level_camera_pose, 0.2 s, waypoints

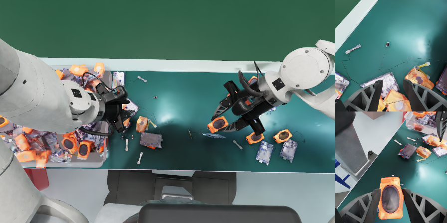R 143 611 126, -56 77 -31, -49 -1 87, 32. L -118 686 191, 43 87 23, 48 0 -88, 29. Camera 757, 0 97 25, 100 0 0
R536653281444577469451499587032 L471672298543587523548500412029

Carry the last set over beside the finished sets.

R551664273444577469452500588022 L471671298543587523548500412030
